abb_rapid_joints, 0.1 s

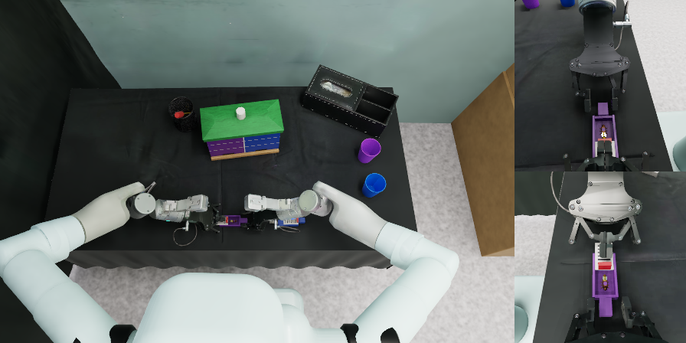R joints 52 46 -86 -94 35 10 34, 345 -3 30, 1 77 -64, 100 0 1, 33. L joints -68 51 111 -88 -47 -12 -33, 343 73 38, 0 -82 -57, -100 0 0, 0. Camera 46 -43 1177, 37 0 -93, 0 -100 -1
T_ROB_R: MoveAbsJ [51.8,46.2,-86.3,-94.2,34.9,9.9,34.0], vmax, fine, tool0;
T_ROB_R: g_MoveTo 33.2;
T_ROB_L: MoveAbsJ [-67.5,51.4,110.5,-88.3,-47.3,-12.0,-33.0], vmax, fine, tool0;
T_ROB_L: g_MoveTo 0.0;

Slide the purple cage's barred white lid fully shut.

T_ROB_R: MoveAbsJ [50.8,45.0,-86.9,-92.3,34.2,8.6,33.6], vmax, fine, tool0;
T_ROB_R: g_MoveTo 34.0;
T_ROB_L: MoveAbsJ [-67.0,51.0,110.6,-87.7,-47.2,-12.3,-32.7], vmax, fine, tool0;
